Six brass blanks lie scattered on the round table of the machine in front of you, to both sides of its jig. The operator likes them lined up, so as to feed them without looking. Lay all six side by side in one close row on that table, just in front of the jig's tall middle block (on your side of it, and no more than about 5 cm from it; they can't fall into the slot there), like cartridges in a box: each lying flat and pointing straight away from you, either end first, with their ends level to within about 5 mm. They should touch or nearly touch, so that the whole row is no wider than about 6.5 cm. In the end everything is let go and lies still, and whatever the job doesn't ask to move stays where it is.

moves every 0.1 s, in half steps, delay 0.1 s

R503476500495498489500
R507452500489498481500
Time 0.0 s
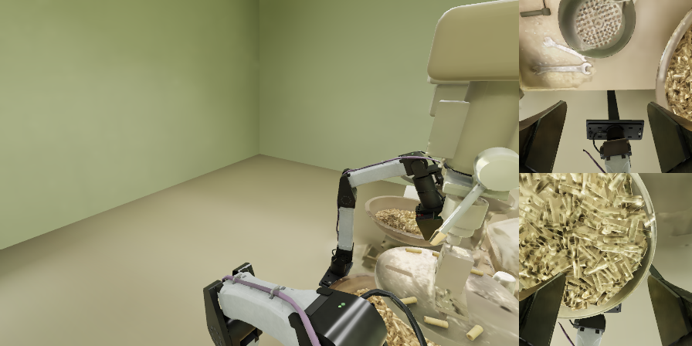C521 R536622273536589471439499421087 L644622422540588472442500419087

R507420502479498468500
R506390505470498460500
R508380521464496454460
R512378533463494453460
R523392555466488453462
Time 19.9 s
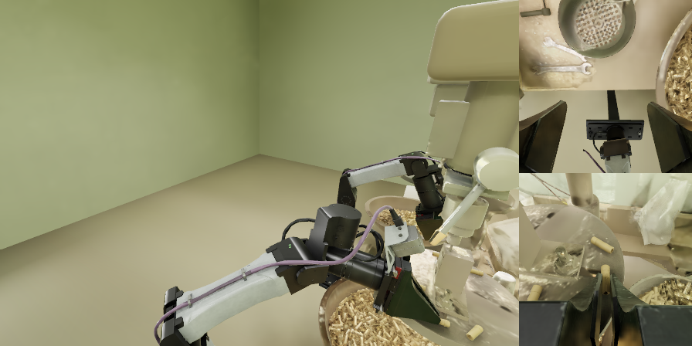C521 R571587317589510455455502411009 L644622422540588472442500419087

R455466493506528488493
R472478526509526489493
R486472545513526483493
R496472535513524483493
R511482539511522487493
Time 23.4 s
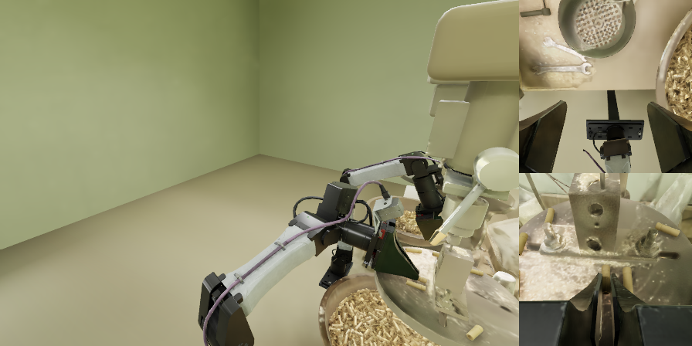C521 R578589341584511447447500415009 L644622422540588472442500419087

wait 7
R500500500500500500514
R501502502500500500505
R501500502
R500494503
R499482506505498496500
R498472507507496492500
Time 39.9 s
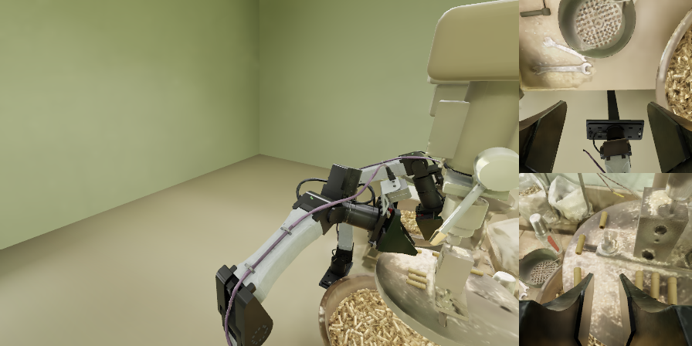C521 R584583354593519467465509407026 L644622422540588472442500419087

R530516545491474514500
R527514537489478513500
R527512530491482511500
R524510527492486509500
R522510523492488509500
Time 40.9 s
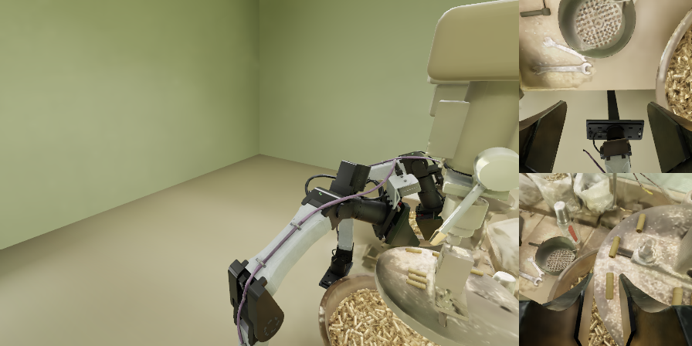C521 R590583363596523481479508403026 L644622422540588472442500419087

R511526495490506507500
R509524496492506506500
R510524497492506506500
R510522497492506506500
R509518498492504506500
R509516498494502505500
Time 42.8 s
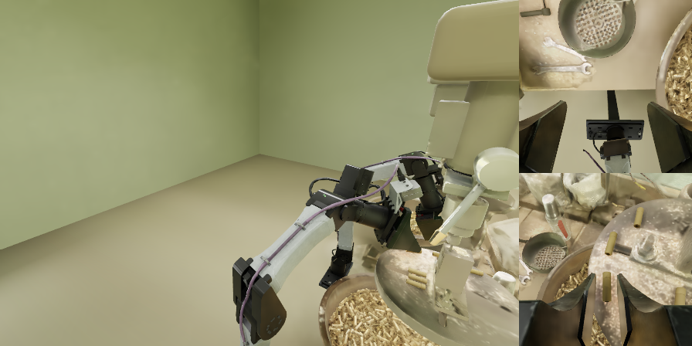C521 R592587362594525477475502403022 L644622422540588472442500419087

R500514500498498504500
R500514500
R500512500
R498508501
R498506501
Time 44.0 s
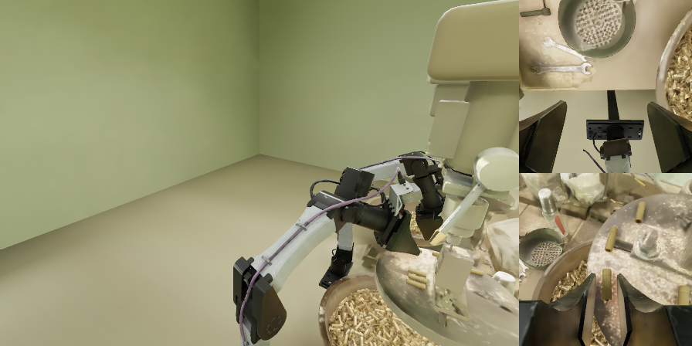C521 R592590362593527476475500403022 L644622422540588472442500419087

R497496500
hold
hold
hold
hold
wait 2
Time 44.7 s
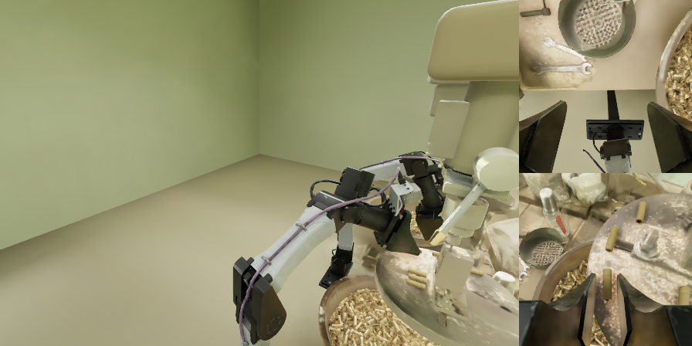C521 R592590362594527477476500403022 L644622422540588472442500419087

R499496498
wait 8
R499508498498502501500
R499518498497502502500
R500516500497502502478
R503510500498502501478
R505510504497502502490
R506508505498502501493
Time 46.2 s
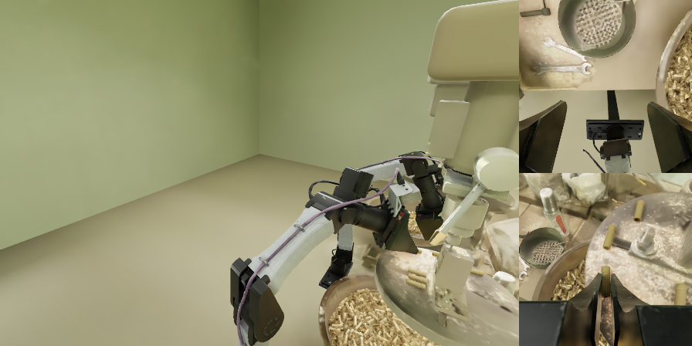C521 R591590362594527477476501403009 L644622422540588472442500419087

R508494504502502499492
R506482505504502495492
R502470496505506494492
R500460490507512490492
R492474476505522494492
R487500465500530500492
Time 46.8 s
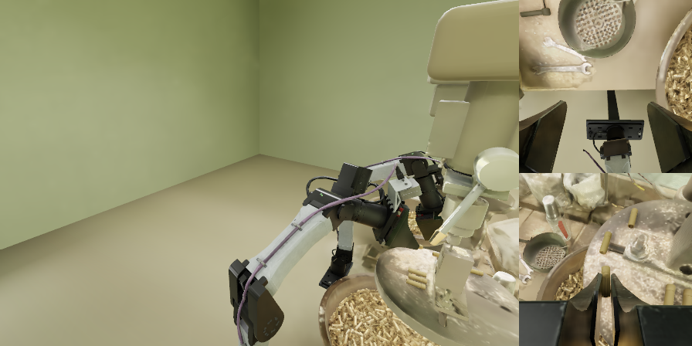C521 R589584360594524477475504403009 L644622422540588472442500419087

R482518456498538504492
R478520449498544504492
R478510449500544500492
R481506454500542497492
R490508470499532498492
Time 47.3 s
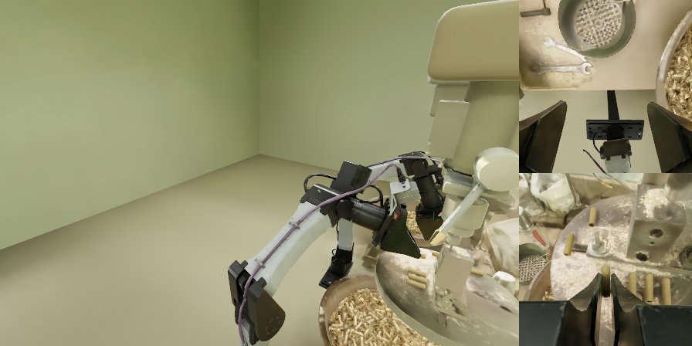C521 R584584350587525458456504410009 L644622422540588472442500419087

R499508481499524498492
R503508490500518497492
R509516498498512501492
R514522505496508505492
R517524510495504506492
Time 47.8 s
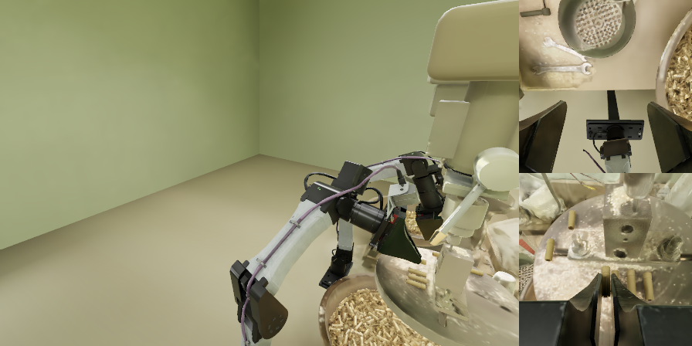C521 R582584346583525450448505415009 L644622422540588472442500419087

R518526511493502508492
R518526511493502508492
R516528508492502509492
R516532505492504509492
R516530505493504508492
R518528507495502506492
R516524508495502506492
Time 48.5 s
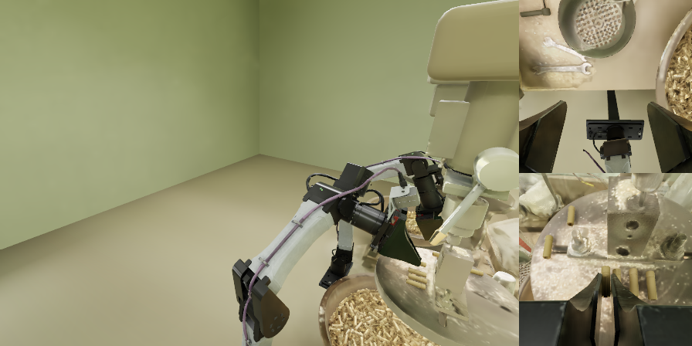C521 R583586347582526450447503415009 L644622422540588472442500419087

R516522508496502505492
R516520508495502504492
R516520508495502504492
R516520508495502504492
R513514508
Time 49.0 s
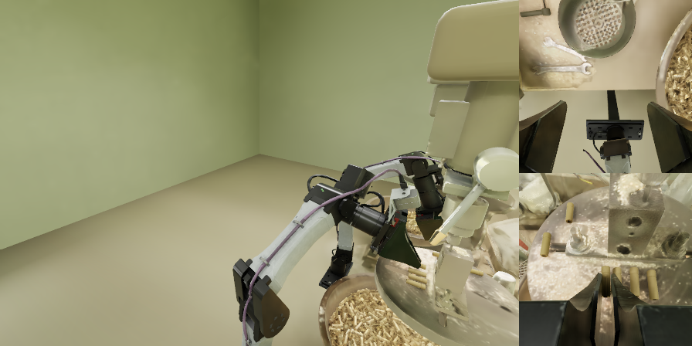C521 R583587347582526449447501415009 L644622422540588472442500419087

R512510506
R511506505
R507500502
R502496499
R500494497
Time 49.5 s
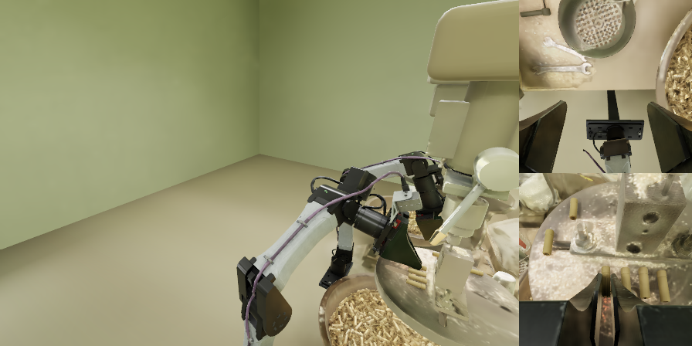C521 R585590348582527449447499415009 L644622422540588472442500419087

R498496497
R498496497
R498498497
hold
hold
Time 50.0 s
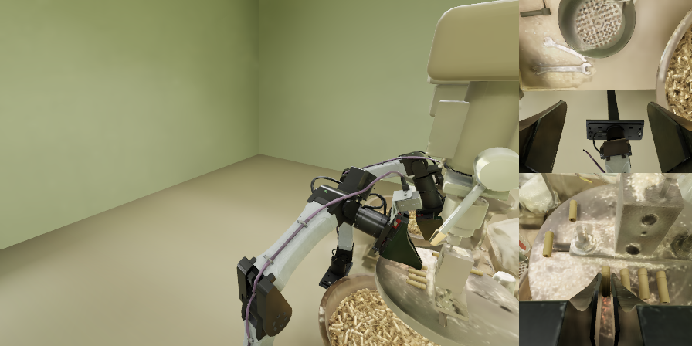C521 R585589348581526448446500416009 L644622422540588472442500419087

R494498502
R489496505500496500492
R491498504
R492500503501498502492
R493496500
R491496502
R491496502
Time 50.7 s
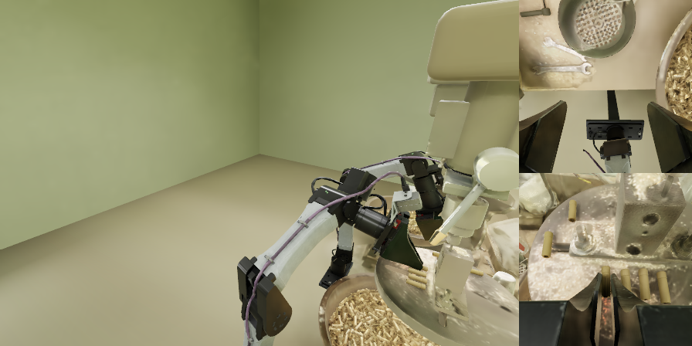C521 R585590348581526448446499416009 L644622422540588472442500419087

R490496503
R490496503
R491496502
R493496500
R497498502
R498502504
R499502506
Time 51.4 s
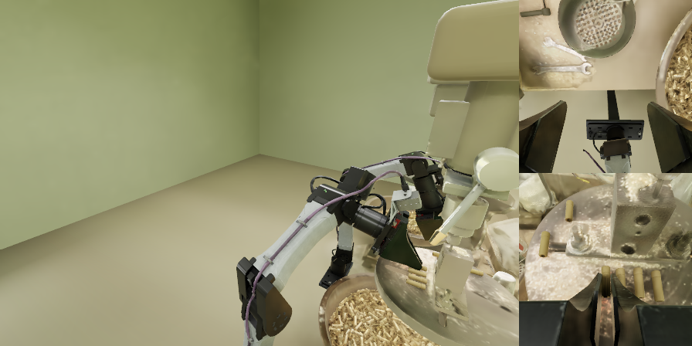C521 R584589347581526447446499416009 L644622422540588472442500419087

R501500504
R501500504
hold
hold
hold
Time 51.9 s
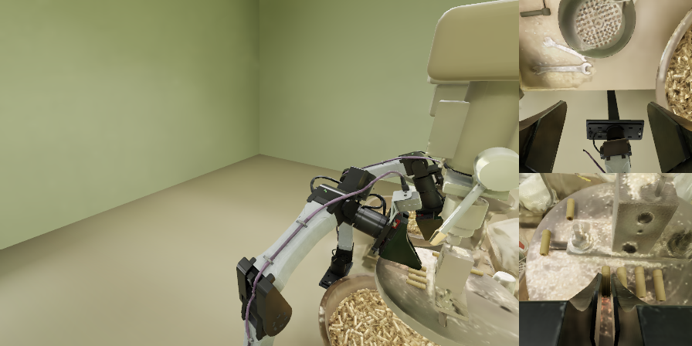C521 R584589347581527448446499416009 L644622422540588472442500419087

R497498502
R494496505500498497492
R495498504
R499500498
R498500494
R498496494
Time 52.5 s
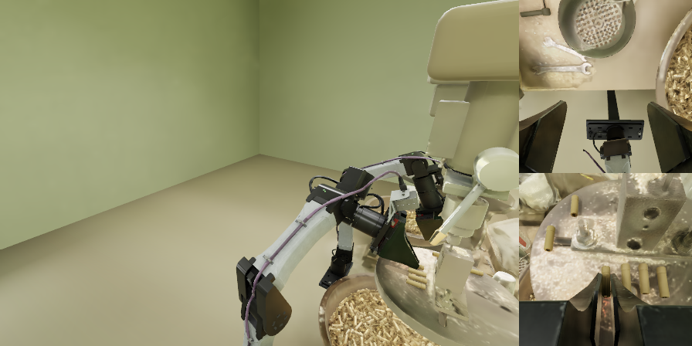C521 R584590349582527449448499415009 L644622422540588472442500419087

R498496494
R499496496
R499496496
R499496496
R499496496
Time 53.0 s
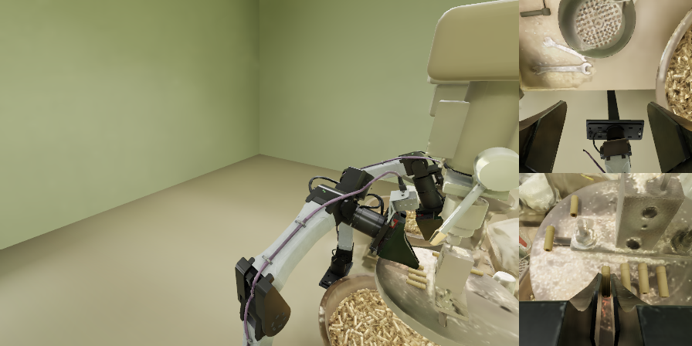C521 R584590349582527449448499415009 L644622422540588472442500419087

R502496496
R502498496
hold
hold
hold
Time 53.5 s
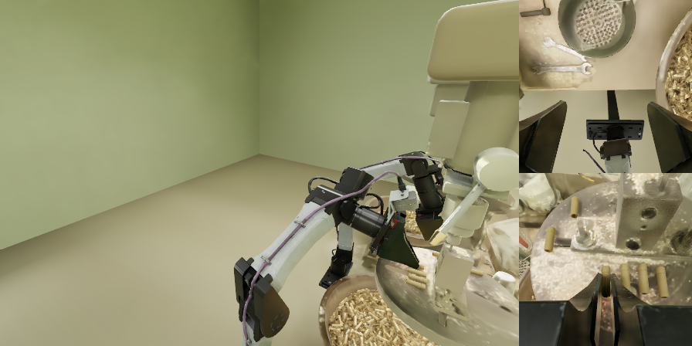C521 R584589349582526450448500415009 L644622422540588472442500419087

hold
R502498496498502501492
R505498494
R504498495
R503500498
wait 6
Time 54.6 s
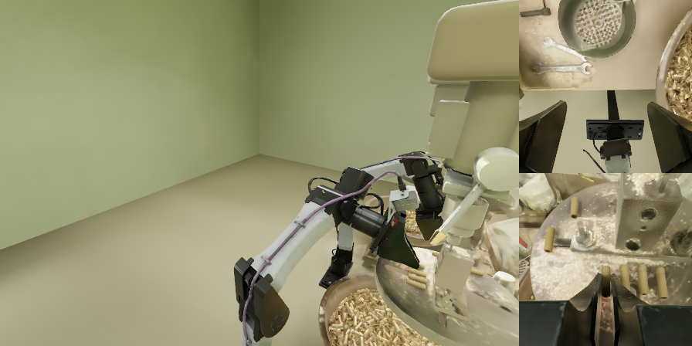C521 R584589349582526450448500415009 L644622422540588472442500419087

hold
R502506499
R503508500
R502508499
R499506498
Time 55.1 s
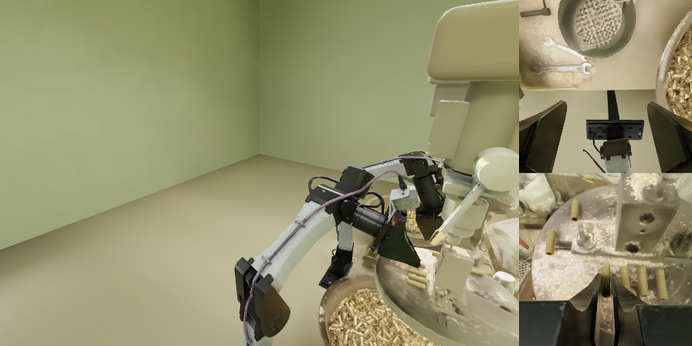C521 R584589349582526449448500415009 L644622422540588472442500419087

R498502497
hold
hold
R500500500500500500514
R501502502500500500505
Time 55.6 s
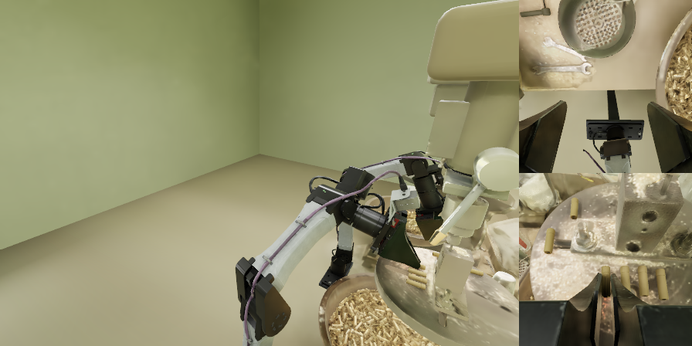C521 R584589348582526449448499415009 L644622422540588472442500419087

R501500502
R501498502
R500488503505500496500
R498478504507500492500
R500454507513498483500
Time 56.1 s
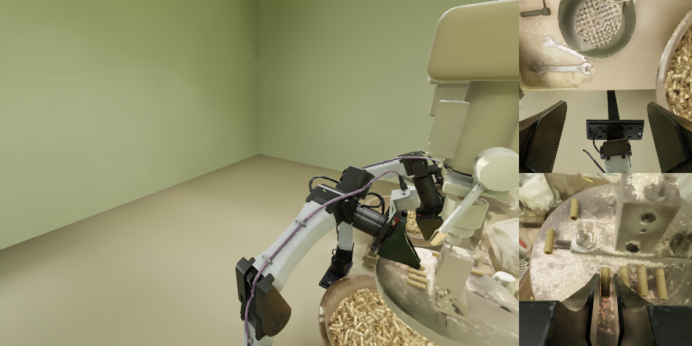C521 R584588348582526449447500415014 L644622422540588472442500419087

R503438508515498477500
R503442500514496475540
R506454495512496476540
R496474478504496482540
R487480465502498486532
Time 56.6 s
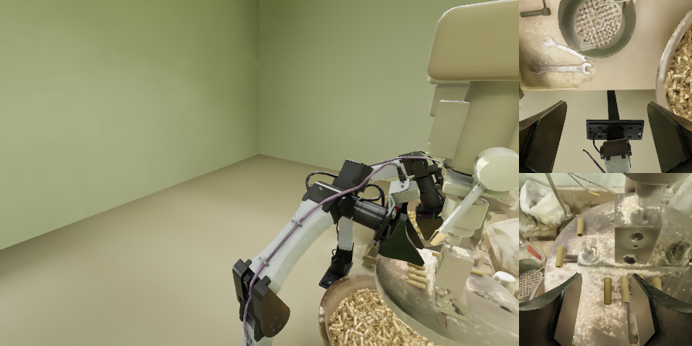C521 R584582348584522450448508415055 L644622422540588472442500419087

R481480464501498487525
R487474482503496488510
R495490496502494493500
R501502504502494499500
R501512504500496503500
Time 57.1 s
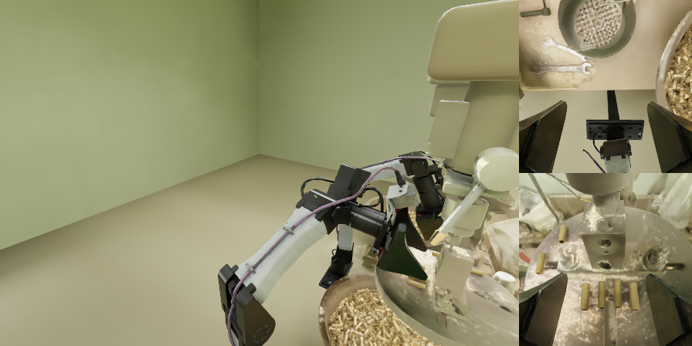C521 R581582342584518448446508416083 L644622422540588472442500419087

R500512503500496503500
R497516502499496506500
R496522501498496507500
R494524499496496508500
R496520501498496507500
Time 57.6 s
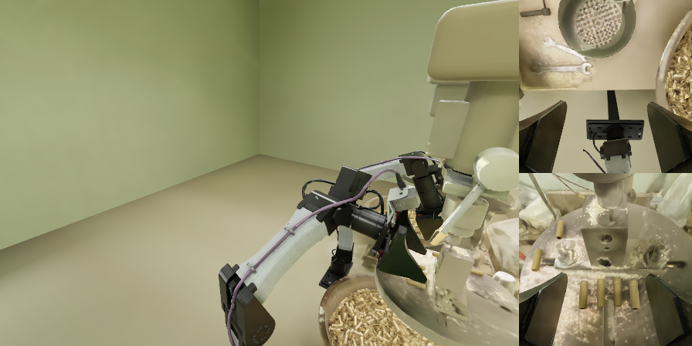C521 R582584342583520448446506416083 L644622422540588472442500419087

R494510499
R493502500
R494502499
R493502500
R493502500
R493500500
R496498501
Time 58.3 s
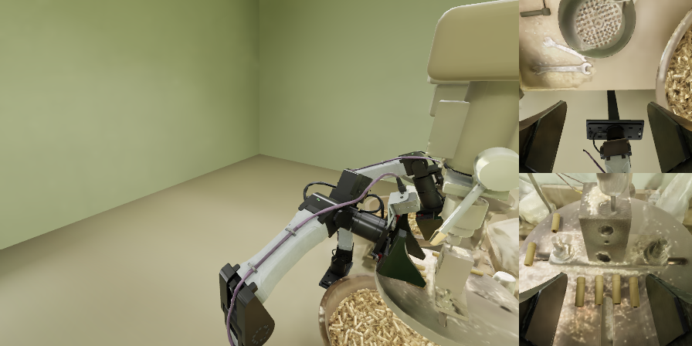C521 R581586341583521448446503416083 L644622422540588472442500419087

hold
hold
R502504503
hold
hold
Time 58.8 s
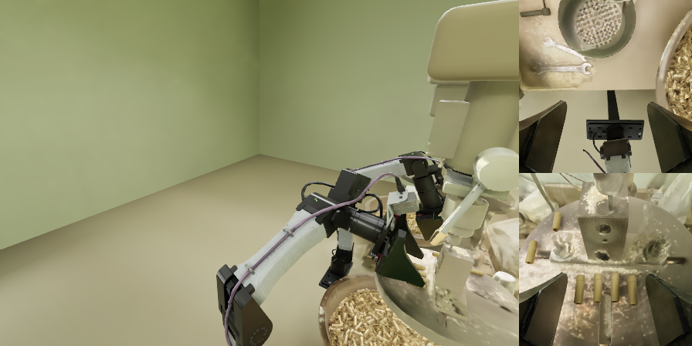C521 R581586342584521449447504415083 L644622422540588472442500419087

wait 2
R504512499498502504500
R508526497496504508500
R506532498494502509500
R507538502493502510500
R505528504494500509500
R504514505
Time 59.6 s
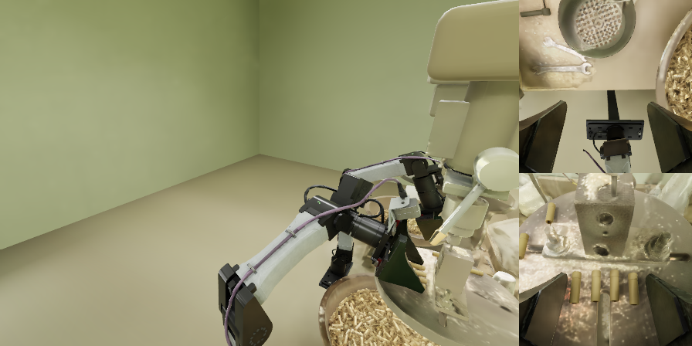C521 R581589341582523448447500415083 L644622422540588472442500419087

R502510503498500504460
R502506503497500502460
R502504503498500501464
R502504503498500501488
R502504503498500501493
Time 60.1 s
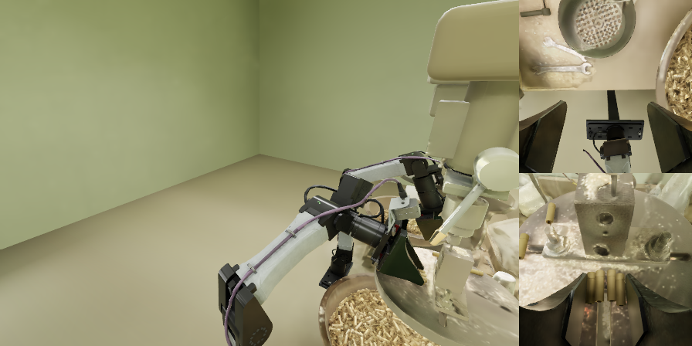C521 R581590341582523448447501416038 L644622422540588472442500419087

R502504503
R502504503
R502506503
R502504503498500501510
R502504503498500501510
R502506503497500502508
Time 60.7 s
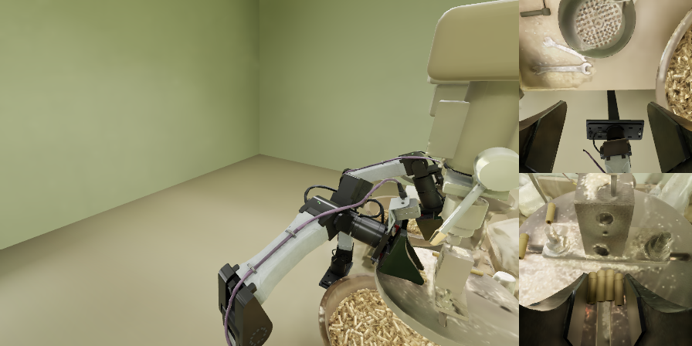C521 R581590341582523448446501416041 L644622422540588472442500419087

R502506503
R501494504500500500500
R501480504502498499500
R498462504506500491500
R495444506511500485500
R505450516509500486500
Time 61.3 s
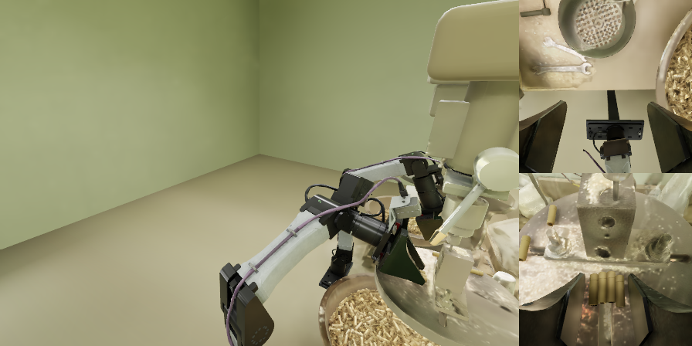C521 R582588341582523448446501416045 L644622422540588472442500419087

R517462530505500489500
R537484550498500497500
R549500563494498502500
R537498550494498502500
R536492546497496500476
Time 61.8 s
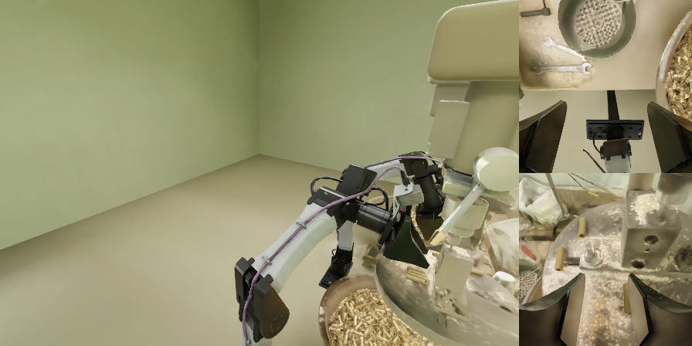C521 R589586350584521450448503414045 L644622422540588472442500419087

R538478542501494494476
R546472546504492492485
R536482538504492495500
R537484527504492495500
R535482514504492495500
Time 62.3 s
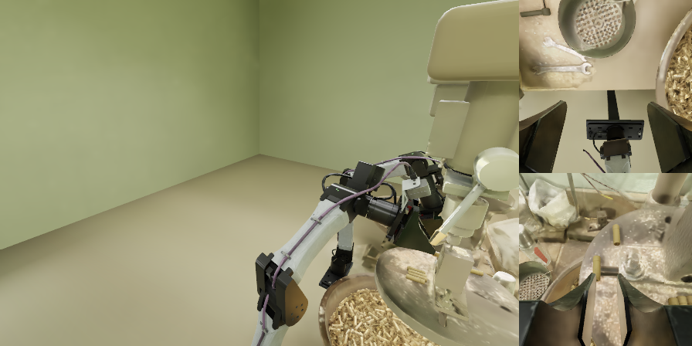C521 R597585357585520452450504414022 L644622422540588472442500419087

R538478507504494492500
R537480503506496491500
R533480501506496491500
R523482501506498491500
R514486499504500492500
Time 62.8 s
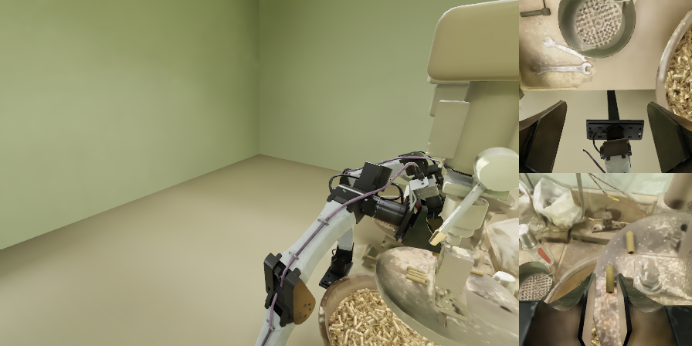C521 R603586359586520454452503412022 L644622422540588472442500419087

R509490498505502494500
R506496495504504495500
R505502494503506498500
R505504494502506499500
R504498492502506496500
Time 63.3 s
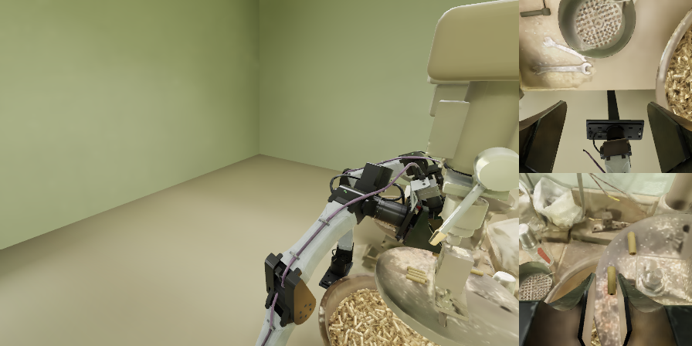C521 R603586359586520454453502412022 L644622422540588472442500419087

R504498492502506496500
R504498492502506496500
R501492492504506495500
R501490492505506494500
R501490492504506495500
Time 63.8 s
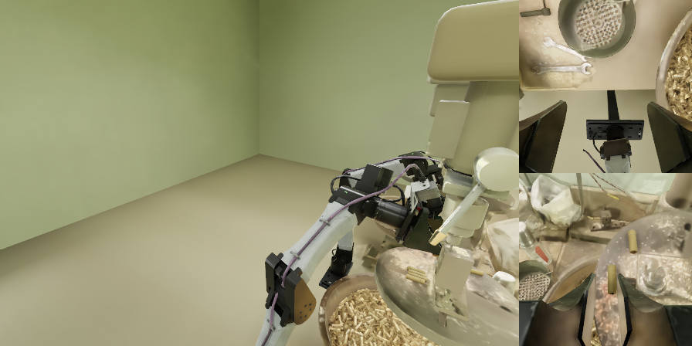C521 R603588359586521453452501412022 L644622422540588472442500419087

R502490493504504495500
R502490496
R502494499
R501494502
R502496503
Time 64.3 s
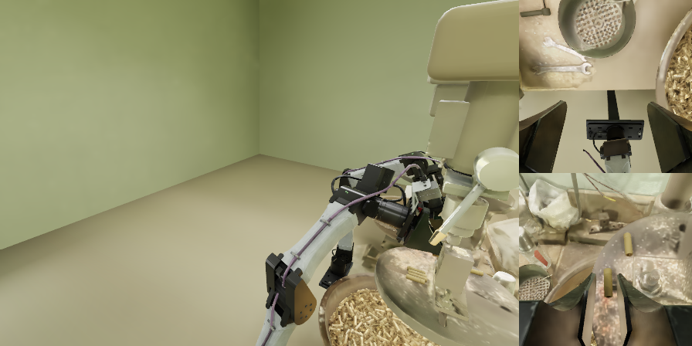C521 R603587358585520451450503413022 L644622422540588472442500419087

R502496503
hold
hold
hold
hold
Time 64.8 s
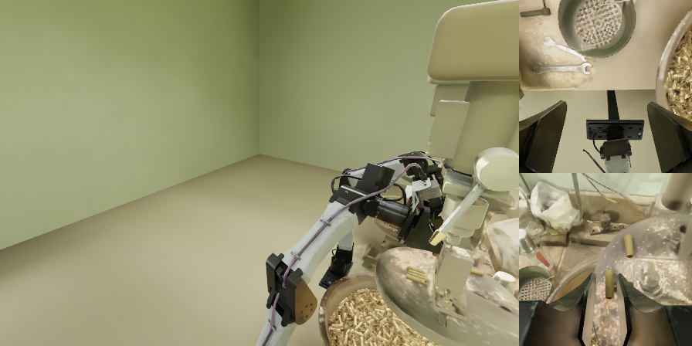C521 R604586358585519452450504413022 L644622422540588472442500419087

hold
R500508500500500503500
R500512497498500504500
R502514496
R502520499495500506500
R502524499496500508500
R499516498496500505500
R499514498496500505500
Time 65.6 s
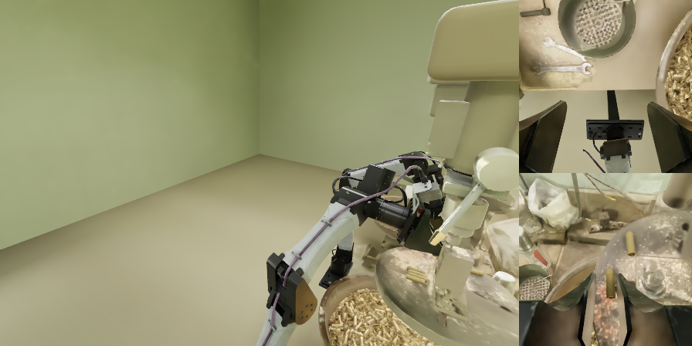C521 R604588358585520451450503414022 L644622422540588472442500419087

R499514498496500505500
R499510498
R499512498
R499512498
R499510498
R498504497
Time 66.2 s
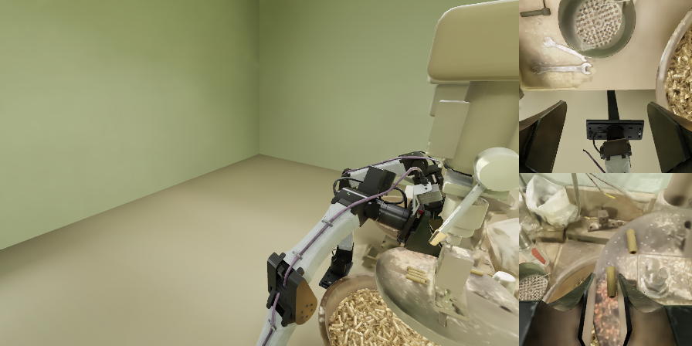C521 R604589358585521451450501414022 L644622422540588472442500419087

R496502498
R496500498
R496500498
R496502498
R496502498
R496502498
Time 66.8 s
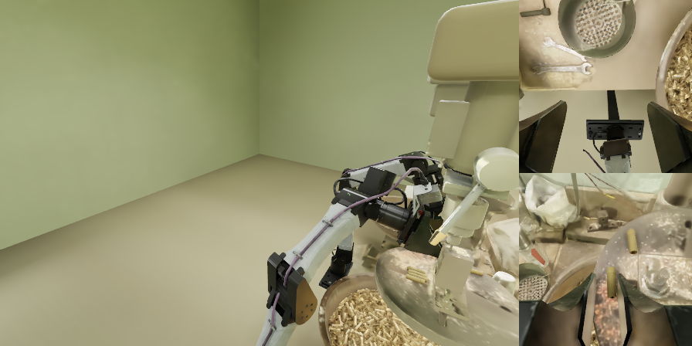C521 R604589358584521451449501414022 L644622422540588472442500419087

R496500498
R496500498
R496500498
R496500498
R496500498
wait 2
R497502500
hold
R500502500498498501478
R500502500500498500478
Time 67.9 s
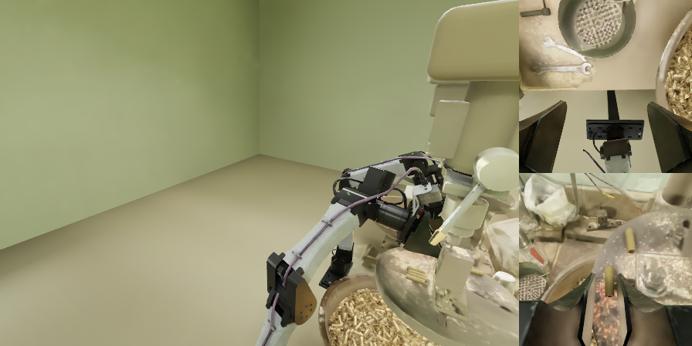C521 R604589358584521451449500414016 L644622422540588472442500419087

R504504502500500500490
R506502505500500500492
R508490504504500495492
R508476504506500491492
R503458500510504483492
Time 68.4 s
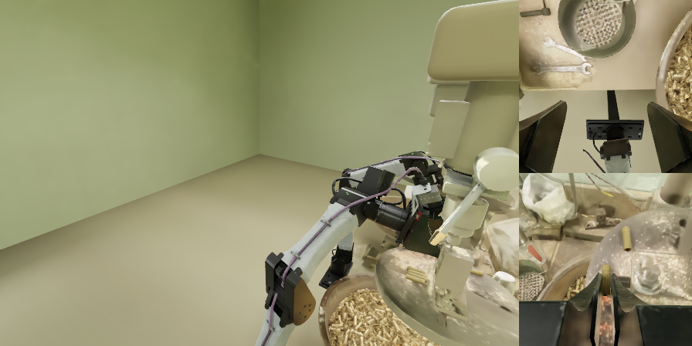C521 R603589357584522451450499413009 L644622422540588472442500419087

R498442497515508477492
R481454504515510477492
R465468510515512479492
R446486500513510483492
R425478488513506483492
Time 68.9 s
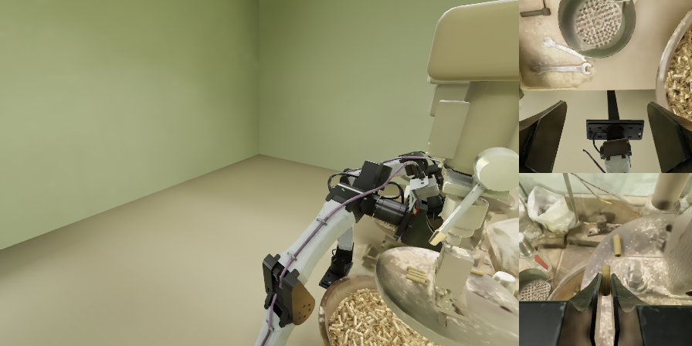C521 R600584355584519450448506415009 L644622422540588472442500419087

R429464478515506479492
R440454469516506478492
R457470475511506485492
R468492484504504492492
R481496494502504493492
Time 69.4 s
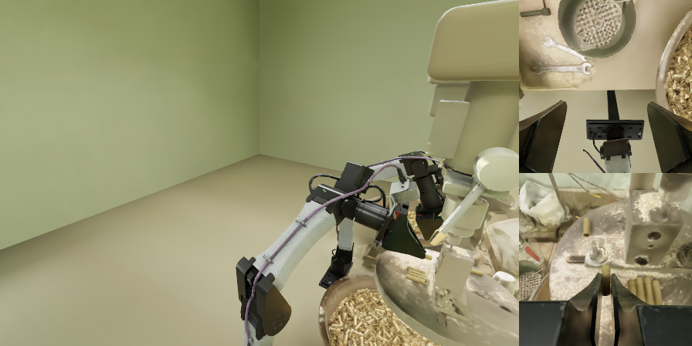C521 R586584350584520449447506415009 L644622422540588472442500419087

R493504500500502497492
R498504504499502498492
R500508503497502500492
R501508504496502501492
R502508503496502501492
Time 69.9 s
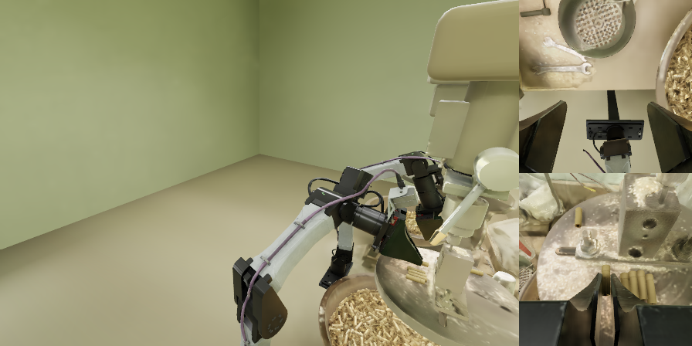C521 R585588349583522449447501415009 L644622422540588472442500419087

R501502502
R500502500499504498492
R499500498499504498492
R500496500
R500494503501502494492
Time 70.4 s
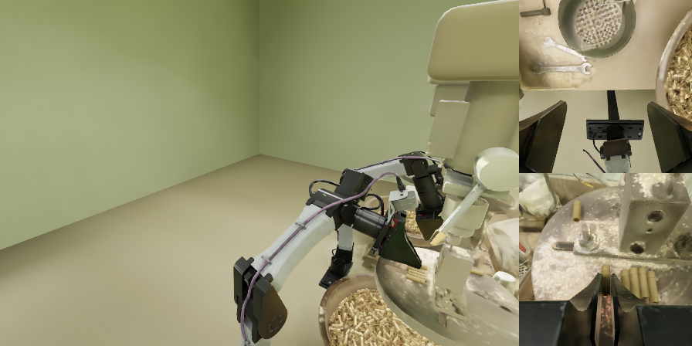C521 R585589349582523448447498415009 L644622422540588472442500419087

R501494504501502494492
R500496503
R500496503
R500496503
R501496504
R501496502
R503496500
R501496502
R502496503
